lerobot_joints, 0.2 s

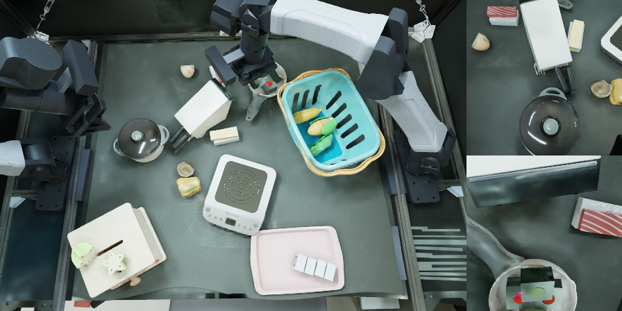R joints -32 142 136 -80 0 -60, 262 -73 92, 3 7 -100, 86 51 6, 46. L joints 26 50 54 -58 0 0, 77 287 194, 23 -54 -81, -92 -38 0, 47. Camera -184 0 768, 28 1 -96, -2 -100 -1
{"right_j1.pos": -32.4, "right_j2.pos": 142.1, "right_j3.pos": 136.1, "right_j4.pos": -79.7, "right_j5.pos": -0.4, "right_j6.pos": -60.0, "right_grip.pos": 62, "left_j1.pos": 25.6, "left_j2.pos": 50.2, "left_j3.pos": 54.0, "left_j4.pos": -57.8, "left_j5.pos": 0.2, "left_j6.pos": 0.1, "left_grip.pos": 63}

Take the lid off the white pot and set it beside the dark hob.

{"right_j1.pos": -34.5, "right_j2.pos": 137.2, "right_j3.pos": 132.6, "right_j4.pos": -81.9, "right_j5.pos": -0.3, "right_j6.pos": -62.3, "right_grip.pos": 64, "left_j1.pos": 24.1, "left_j2.pos": 52.3, "left_j3.pos": 52.0, "left_j4.pos": -60.4, "left_j5.pos": -0.2, "left_j6.pos": 0.3, "left_grip.pos": 63}
